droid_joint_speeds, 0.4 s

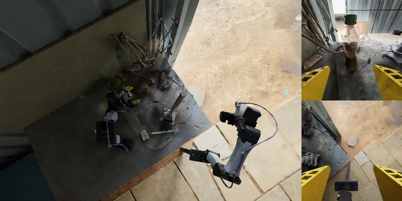R joints -12 76 98 -84 -5 -12, 268 -351 312, 47 -1 -88, 2 -100 2, 93. L joints 14 92 26 38 62 23, 346 247 119, 63 -75 -21, -77 -64 1, 92. Camera 60 90 1340, 21 3 -98, 16 -99 0

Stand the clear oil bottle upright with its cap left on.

done
